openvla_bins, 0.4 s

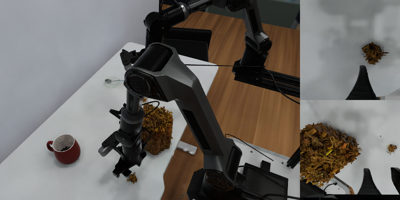R -18 -73 861, -9 71 70, -25 -69 68, 37. L -62 235 777, 1 71 70, 61 -56 56, 51. Camera 780, 0 -71 -71

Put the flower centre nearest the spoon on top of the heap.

119 110 161 132 128 121 102 128 128 128 128 128 128 133
